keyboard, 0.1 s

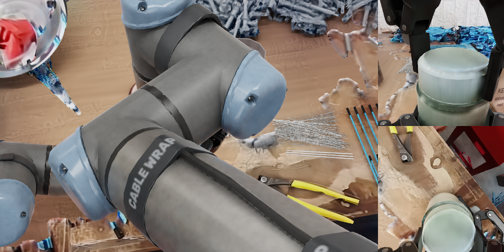R -51 640 398, 0 100 0, -50 0 -86, 66. L -36 698 396, 95 31 8, 8 -1 -100, 70. Camera 743, -5 81 58, 100 6 0

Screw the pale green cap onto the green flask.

R> e2 x40 L> x41
